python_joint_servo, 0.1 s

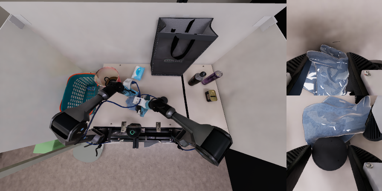R joints 43 92 -49 25 31 -46, 216 0 41, 11 42 -90, 95 -31 -3, 74. L joints -28 102 -66 -21 46 -2, 307 53 39, 8 -35 -93, -23 -92 33, 69. Camera 110 -25 690, 28 0 -96, 1 -100 0
right.servo_j([0.758, 1.613, -0.862, 0.438, 0.546, -0.809])
right.gripper.move(0.074)
left.servo_j([-0.486, 1.782, -1.145, -0.372, 0.801, -0.040])
left.gripper.move(0.069)

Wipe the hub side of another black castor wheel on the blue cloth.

right.servo_j([0.820, 1.573, -0.835, 0.421, 0.519, -0.759])
right.gripper.move(0.055)
left.servo_j([-0.490, 1.782, -1.131, -0.383, 0.814, -0.059])
left.gripper.move(0.045)
